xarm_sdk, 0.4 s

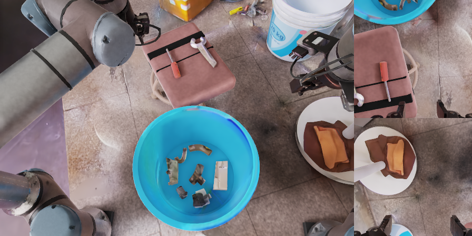R 353 -286 350, 31 -12 -94, -12 98 -16, 87. L 514 213 367, 26 4 -97, -27 96 -4, 51. Camera -2 -11 874, 45 13 -88, 6 -99 -11
right.set_servo_cartesian([353.3, -285.9, 349.5, -170.3, 17.0, -170.1])
right.set_gripper_position(846)
left.set_servo_cartesian([514.0, 213.2, 367.2, -177.9, 14.9, -163.5])
left.set_gripper_position(491)

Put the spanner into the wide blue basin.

left.set_servo_cartesian([588.3, 82.5, 304.0, -179.0, 6.0, -155.4])
left.set_gripper_position(487)
